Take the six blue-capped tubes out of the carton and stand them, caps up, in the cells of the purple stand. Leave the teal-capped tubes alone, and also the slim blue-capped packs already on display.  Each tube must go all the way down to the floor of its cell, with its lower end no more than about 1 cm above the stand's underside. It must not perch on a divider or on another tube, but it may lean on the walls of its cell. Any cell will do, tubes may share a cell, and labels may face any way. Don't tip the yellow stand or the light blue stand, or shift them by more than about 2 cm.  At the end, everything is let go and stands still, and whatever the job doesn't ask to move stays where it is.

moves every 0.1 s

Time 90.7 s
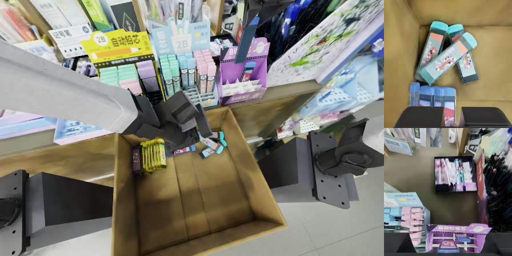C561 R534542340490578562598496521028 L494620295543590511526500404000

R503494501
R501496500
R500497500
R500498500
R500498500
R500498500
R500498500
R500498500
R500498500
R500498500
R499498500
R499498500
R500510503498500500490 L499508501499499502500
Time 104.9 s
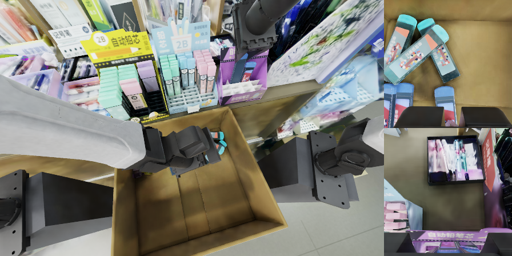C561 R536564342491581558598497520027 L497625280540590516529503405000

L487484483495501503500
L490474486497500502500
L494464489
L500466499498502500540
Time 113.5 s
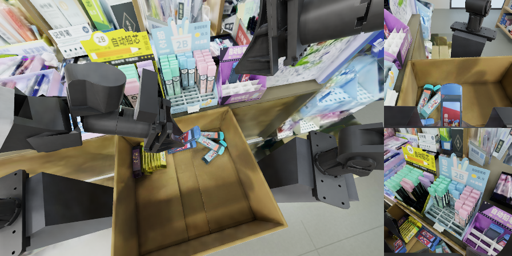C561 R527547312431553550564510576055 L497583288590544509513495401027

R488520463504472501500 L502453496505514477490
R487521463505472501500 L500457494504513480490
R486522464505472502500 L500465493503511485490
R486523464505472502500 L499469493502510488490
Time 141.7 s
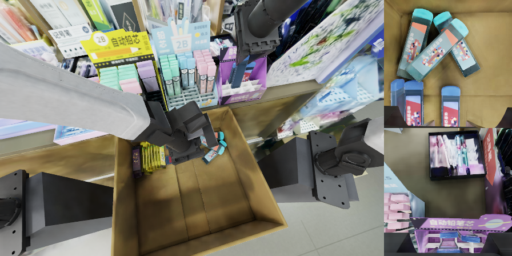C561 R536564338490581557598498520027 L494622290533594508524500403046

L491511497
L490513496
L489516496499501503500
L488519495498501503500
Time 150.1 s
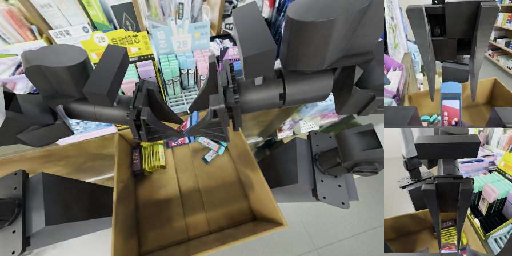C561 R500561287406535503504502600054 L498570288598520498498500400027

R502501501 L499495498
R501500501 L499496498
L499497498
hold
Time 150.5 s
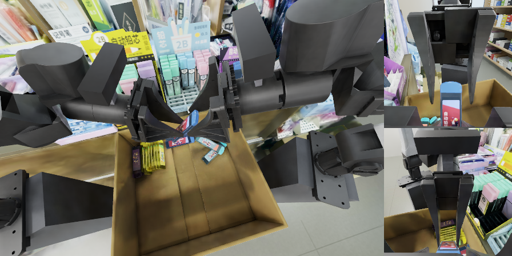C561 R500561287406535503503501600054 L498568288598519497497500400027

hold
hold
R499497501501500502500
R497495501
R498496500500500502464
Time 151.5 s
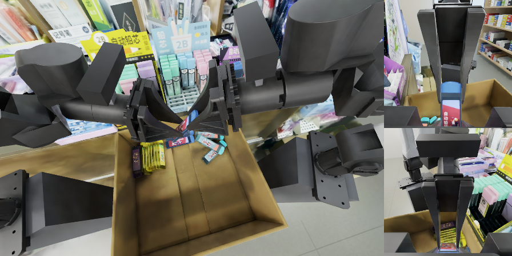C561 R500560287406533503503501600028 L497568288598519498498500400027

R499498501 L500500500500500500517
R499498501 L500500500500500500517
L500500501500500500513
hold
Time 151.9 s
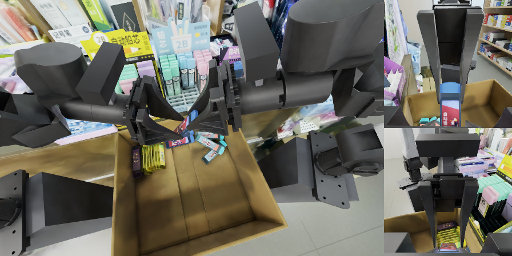C561 R500560287406533503503501600028 L497568288598518497497500400044

hold
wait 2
R511490501499503498490 L489505501501497505500
R523481501498507496490 L478510502502495510500
R520473502498507499490 L479508504504495509500
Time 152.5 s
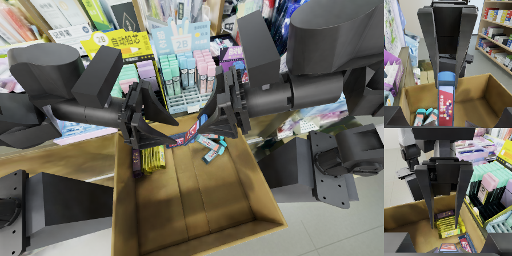C561 R506563287409542504506502600028 L493570286597525497497497400044

R515457510498512504490 L488513510508493511491
R516454516497516502490 L493522513509490516491
R520454524495522500490 L498531515510488520489
R519452530495525501490 L506527517513488520493
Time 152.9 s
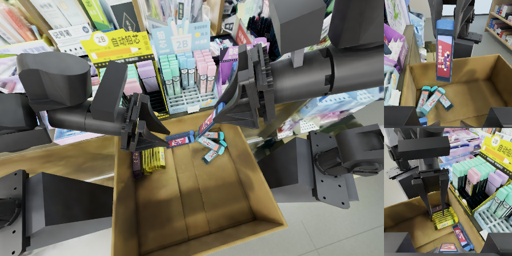C561 R513557289413548513517503599028 L488578286591541503505498400029

R519452534495527501490 L511525521515488520488
R522455536495528501490 L510530522514487522494
R522457536495528501490 L507536523513487523488
R523458535495528501490 L506537524513487523495
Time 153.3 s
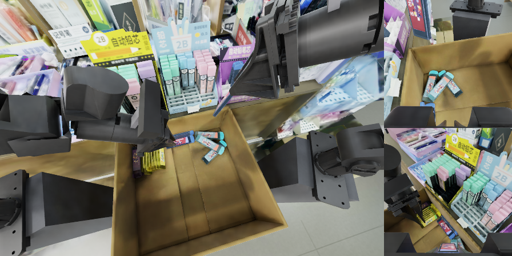C561 R521548298423555532542506591028 L491587287579559514512508401011

R522461535495527500490 L506539527513487523489
R521466536495527499490 L505540528513487524495
R519473534495525499490 L504541530512488522500
R518476531496523500490 L503541531512489520500
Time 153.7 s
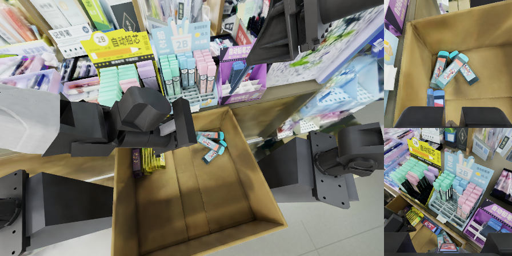C561 R529540310440563548566506575028 L492602294559576529521521404000

R514479526497519501490 L501536528511491517500
R515480528497520500490 L501535527509493517500
R518481531496523498490 L501535527508494516500
R520482536496525497490 L503531524508495513500
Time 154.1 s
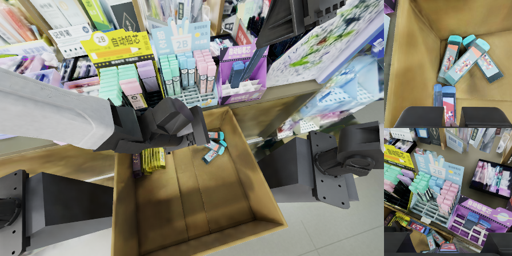C561 R535538318455570556581505559028 L493613300544582537524529407000

R519483538496526498490 L500527520507496512500
R520485538497526498490 L498519516506498510500
R519486536497525497490 L500514514505499507500
R513487526499518499490 L500510510504499505500
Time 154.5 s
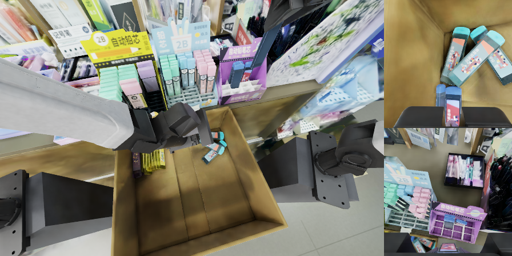C561 R541537329475576560593501537028 L493617304538583541525534409000

R510491524500516500490 L500509508503500505500
R511494521499516500490 L499509506503500505500
R511495520499515500490 L500509505502500504500
R507499515500510501490 L500509505502501504500
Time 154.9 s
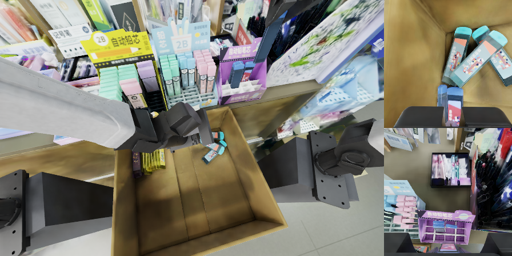C561 R544538335486579560597498525028 L493617304537583542525534410000

R504500509502506502490 L500509505502501504500
R502501507502504502490 L500509505502501504500
R503505504501504501490 L500509504502501504500
R505506502500503500490 L500509504502501504500
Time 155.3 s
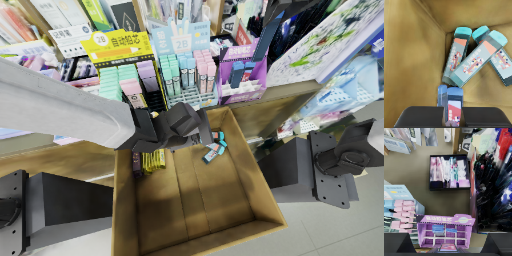C561 R544539337486578561597499523028 L493617304537583542525534410000

R505506503500503501490 L500509505502501504500
R505505503501503501490 L500509505502501504500
R505505502500503501490 L500509504502501504500
R505503501 L500509504502501504500
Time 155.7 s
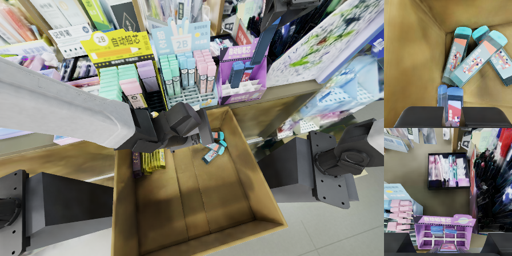C561 R544542338487578561597499522028 L493617304537583542525534410000

R505501501 L500509504502501504500
R505499501 L500509505502500504500
R504498500 L500509505502500504500
R504497500 L498507504502500504500
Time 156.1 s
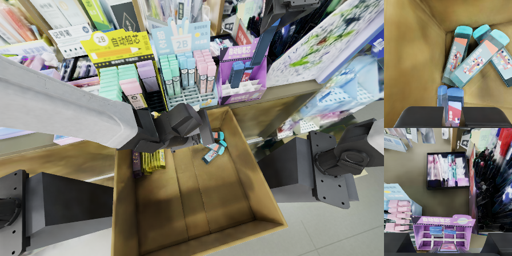C561 R544543338488578561598498522028 L493618304536583542525535410000

R504497500 L499505503502501503500
R504497500 L500505503501501503500
R504497499 L500505503501501503500
R504497499 L500505503
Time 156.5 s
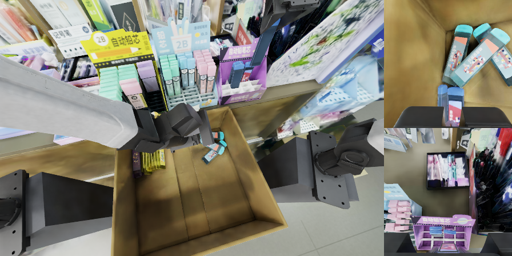C561 R544543338488578561598498522028 L492618305536583542524535410000

R503497499 L500505503
R503496500 L500505503
R503496500 L500505503
R503496500 L500505503
R503496500 L500505502
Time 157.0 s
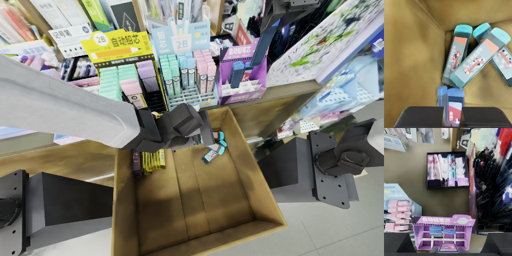C561 R544543338488578561598498522028 L493619305535584542523536410000

R503496500 L499503501
R503496499
R502497499
R501498499
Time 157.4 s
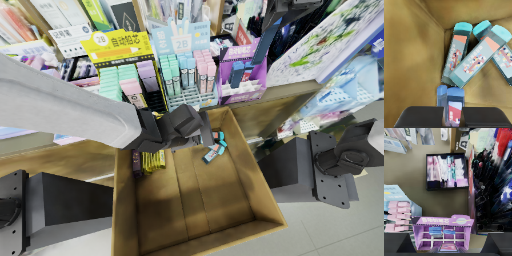C561 R545542338487577562598499521028 L492619305534584542523536410000

hold
hold
R501512503499501500490 L500504501502499501500
R502524507497501500490 L499508502503500502500
R502532506496500499490 L497511503504499503500
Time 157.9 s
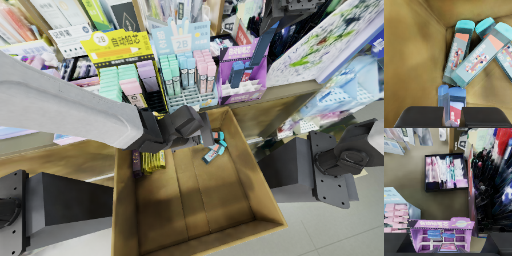C561 R545546340488577562598500519028 L492621306532584544523538411000

R501533504496499499490 L498511503504500504500
R499530501496498498490 L500509502503500502500
R499529499497498498490 L503508500
R499523499498498498490 L504508499
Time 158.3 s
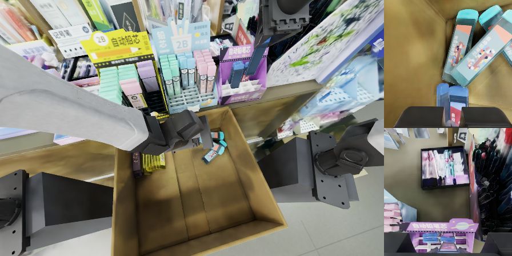C561 R546554341488578562598501518028 L491624307530583546523541412000

R500520498497498498490 L503510498
R500514499498498499490 L503507497
R499512499 L502507496
R499509499498498499490 L501507495
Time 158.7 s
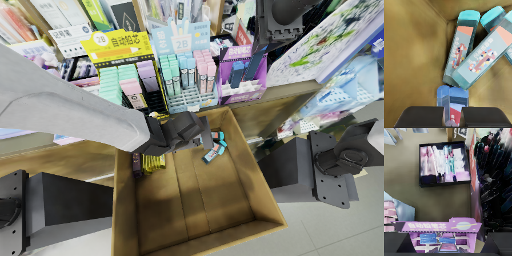C561 R546559341488579561598500518028 L491625308530582548523543413000

R500506498498498499490 L501507495
R499504499 L502507490
R499504499 L503508485
R499504499 L504508477498501501500
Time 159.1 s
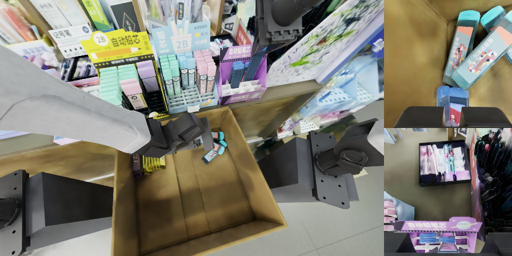C561 R546559341488579560598501518028 L492625307529581550523545414000

R499504499 L505508471496501501500
R499504499 L505509467496500501500
R500504499 L505509466495499500500
R500503500 L504509466495499499500
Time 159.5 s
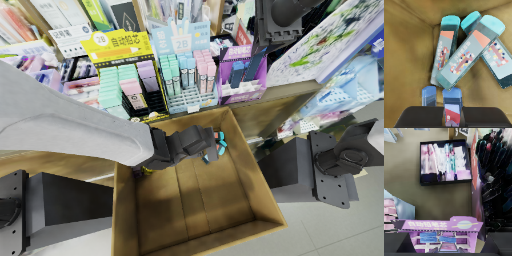C561 R546559340488579560598501520027 L494625301529581551520546414000

R500503500 L504509466495499499500
R500502500 L503509465495498499500
R500502500 L501510465495498500500
R500502500 L500507472494498499500
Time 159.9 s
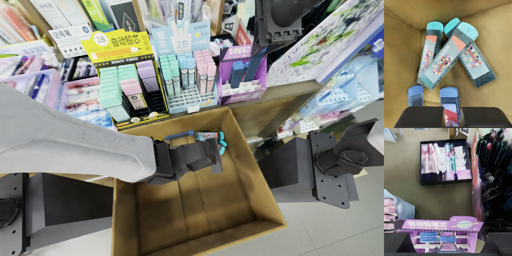C561 R546559340487579560598501520027 L496625294529581551520547414000

R500502500 L498505481494498499500
R500502500 L497501486494499499500
L497496488494499500500
R500502500 L496490488494499500500
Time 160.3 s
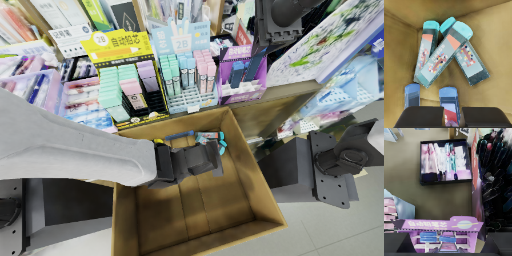C561 R546559340487579560598500520027 L495625292527582551520547414000

L497485488494499499500
L498474489495500497500
L501464490496500496500
L505465492497500494500
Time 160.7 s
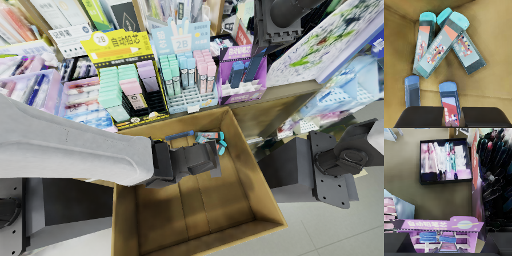C561 R546560340488579559598500520027 L492621290523585548518544412000

L506472496491499492514
L503481498483498493513
L502485500477497493524
L507483505475496490510
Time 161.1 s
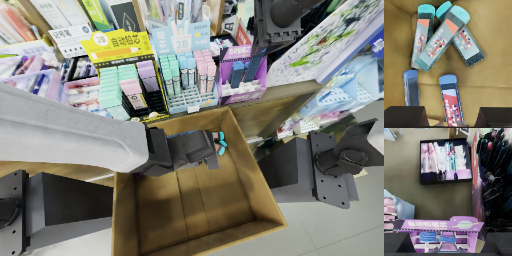C561 R546560340488579559598500520027 L490620290521591535519531407024

L513481504475496487520
L514482499474498487511
L512487496478499489513
L512492495483499490505
